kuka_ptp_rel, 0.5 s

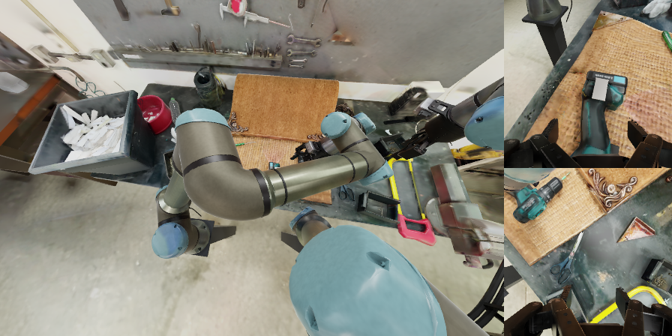R joints 47 -105 107 -95 -89 87, 379 -478 308, 6 -3 -100, 76 -65 6, 60. L joints 25 -51 66 -69 -89 8, 361 -154 125, -22 55 -80, 95 30 -5, 88. Camera 84 -10 765, 37 9 -92, 11 -99 -5

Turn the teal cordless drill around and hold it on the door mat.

R: GRIP(60.2)
L: PTP_REL {A1 0.28, A2 2.33, A3 3.10, A4 -4.29, A5 -0.26, A6 -0.06}
L: GRIP(73.6)
